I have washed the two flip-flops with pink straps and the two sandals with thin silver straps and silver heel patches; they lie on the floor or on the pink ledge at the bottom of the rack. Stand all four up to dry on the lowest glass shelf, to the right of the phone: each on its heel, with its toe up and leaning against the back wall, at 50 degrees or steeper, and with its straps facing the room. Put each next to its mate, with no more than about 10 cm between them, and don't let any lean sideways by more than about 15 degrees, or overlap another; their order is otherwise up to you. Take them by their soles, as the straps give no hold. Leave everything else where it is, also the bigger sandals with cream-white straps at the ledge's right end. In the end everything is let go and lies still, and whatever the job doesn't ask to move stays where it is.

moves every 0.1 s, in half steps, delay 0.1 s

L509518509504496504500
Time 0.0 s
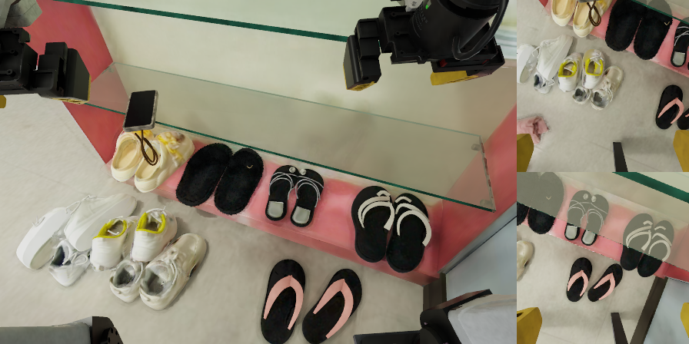C550 R541549332500589545600498505094 L426548325495589545600502508095

L515536517511492507500
L539574511506494505500
L555590505504498506500
L566606502502500504500
L570616502502500502500
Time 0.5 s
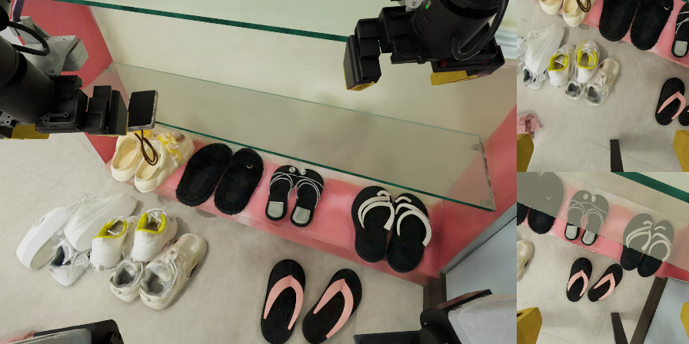C550 R541549332500589545600498505094 L435564324495591541600503505095

L573620504502500502500
L573620504504500502500
L575624504504500502500
L575632504502500500500
L578632501502500500500
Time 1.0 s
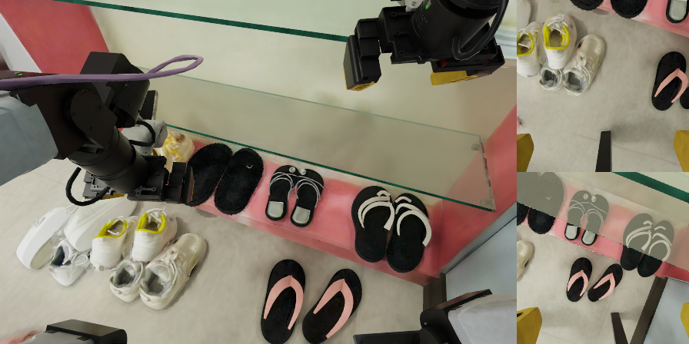C550 R541549332500589545600498505094 L452594318497595532600505496095

L581632503504500498500
L584628499508500495500
L586624499509500493500
L588624493509500491500
L587626489507502491500
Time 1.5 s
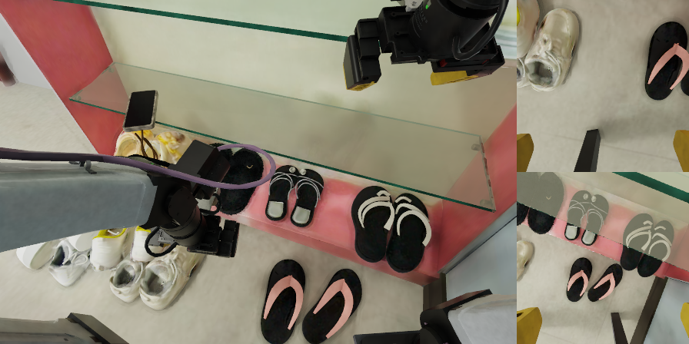C550 R541549332500589545600498505094 L468624311498597524599506487095

L587628479507502491500
L584628475505502492500
L588628473505502490500
L590628472505502488500
L586632467503504488500
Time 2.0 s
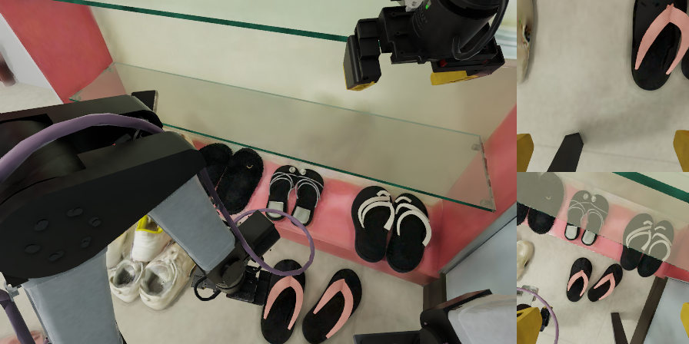C550 R541549332500589545600498505094 L481653300497598518597506478095

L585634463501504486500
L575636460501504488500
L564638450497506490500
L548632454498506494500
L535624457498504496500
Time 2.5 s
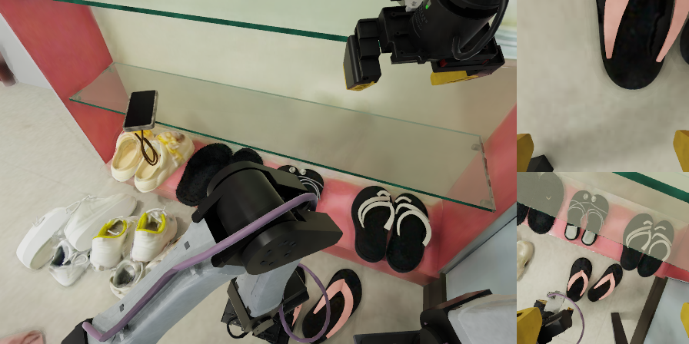C550 R541549332500589545600498505094 L493683289500599515595505470095

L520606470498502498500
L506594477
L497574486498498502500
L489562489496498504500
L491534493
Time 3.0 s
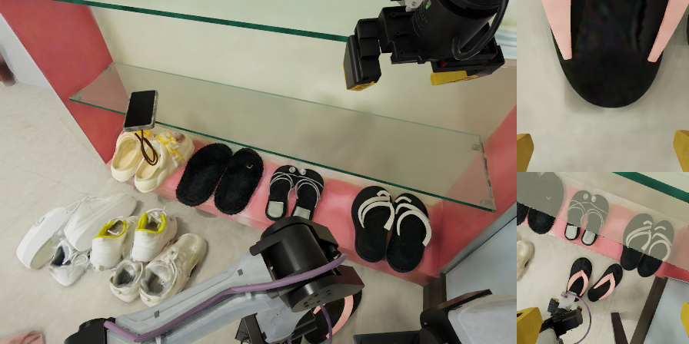C550 R541549332500589545600498505094 L498703285503599515594502467095

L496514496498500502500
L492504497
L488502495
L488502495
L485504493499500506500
